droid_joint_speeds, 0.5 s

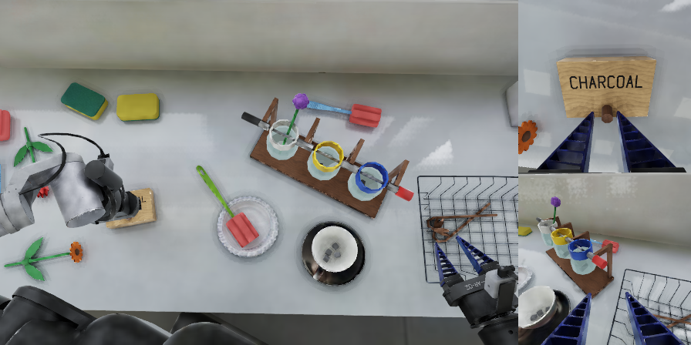R joints 3 -57 -9 -99 64 -48 21, 432 -300 216, 67 66 -34, 70 -71 0, 45. L joints 14 73 -7 -128 58 77 17, 190 364 57, 3 3 -100, 61 -79 0, 31. Camera 196 3 1002, 24 12 -96, 45 -89 0

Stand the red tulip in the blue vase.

[0.00, 0.00, 0.00, 0.00, 0.00, 0.00, 0.00, 0.55, 0.56, -0.03, 0.80, 0.37, 0.38, -0.09, -0.37, 0.69]
